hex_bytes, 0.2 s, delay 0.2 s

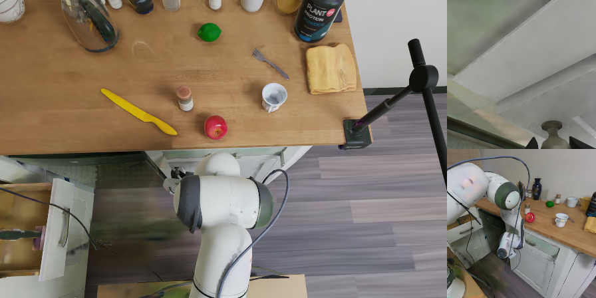R -186 1226 270, -51 58 63, 78 63 4, 29. Camera 1456, 2 95 30, 100 -2 0

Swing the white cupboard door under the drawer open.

6E881770E85A709784FFF
